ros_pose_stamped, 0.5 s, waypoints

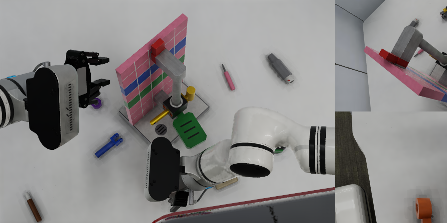R 243 26 16, 6 32 -95, 98 -20 -1, 26. L 410 118 236, 48 -57 -67, -75 14 -65, 30. Camera 100 55 831, 35 -6 -93, -16 -99 0
right_pose: {position: {x: 0.2433, y: 0.0260, z: 0.0162}, orientation: {x: -0.764, y: -0.624, z: -0.124, w: 0.105}}
right_gripper: {position: 0.0257}
left_pose: {position: {x: 0.4104, y: 0.1178, z: 0.2363}, orientation: {x: -0.518, y: 0.753, z: -0.404, w: 0.038}}
left_gripper: {position: 0.0301}

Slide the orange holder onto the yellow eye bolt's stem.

right_pose: {position: {x: 0.2524, y: 0.0350, z: 0.0705}, orientation: {x: -0.826, y: -0.543, z: -0.122, w: 0.085}}
right_gripper: {position: 0.0000}
left_pose: {position: {x: 0.4104, y: 0.1179, z: 0.2364}, orientation: {x: -0.518, y: 0.753, z: -0.404, w: 0.039}}
left_gripper: {position: 0.0308}
